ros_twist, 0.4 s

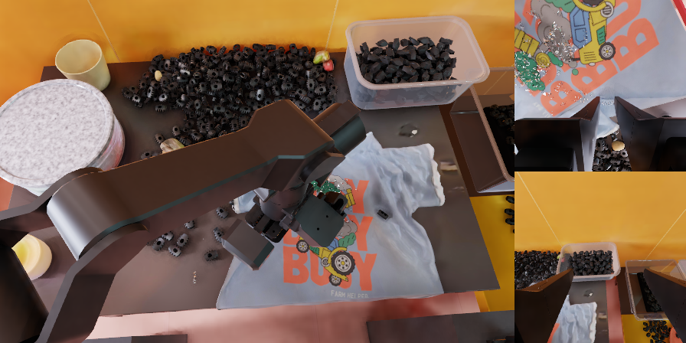R 355 -314 295, 78 0 -62, -2 -100 -2, 86. L 224 14 40, 0 0 -100, -75 66 0, 16. Camera 65 55 564, 42 -3 -91, -6 -100 0

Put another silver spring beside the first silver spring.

right_twist: {linear: {x: 0.000, y: 0.000, z: 0.000}, angular: {x: 0.00, y: 0.00, z: 0.00}}
right_gripper: {position: 0.086}
left_twist: {linear: {x: -0.095, y: 0.219, z: 0.000}, angular: {x: 0.01, y: 0.02, z: 0.89}}
left_gripper: {position: 0.012}
